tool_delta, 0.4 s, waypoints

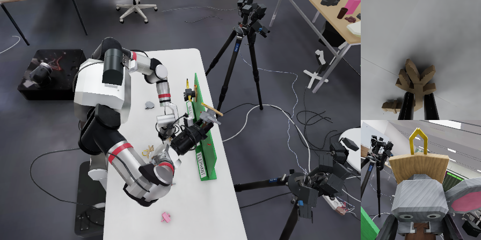R 121 892 602, 75 -15 65, 53 -45 -72, 56. L -96 1266 759, -9 98 16, -71 5 -70, 11. Camera 1285, 0 82 57, 100 0 0

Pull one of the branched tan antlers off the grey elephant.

R500500500500500500459 L500499498500500501510
